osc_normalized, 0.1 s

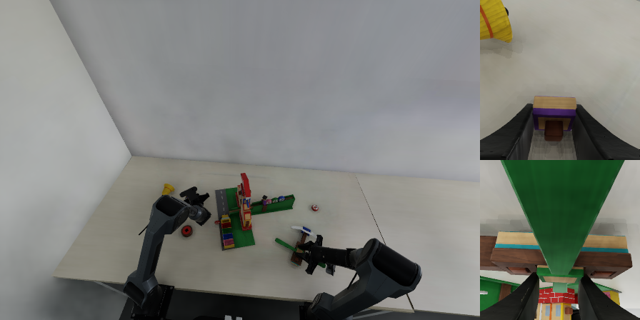R 219 -266 49, 30 63 -72, -90 44 1, 30. L 435 280 32, 65 55 -53, 65 -76 0, 31. Camera -93 -7 906, 69 4 -72, 10 -99 3

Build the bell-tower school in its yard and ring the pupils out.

[0.016, -0.045, 0.012, -0.083, -0.035, 0.047, 1.00, 0.048, -0.056, 0.054, -0.041, 0.031, -0.095, 1.00]
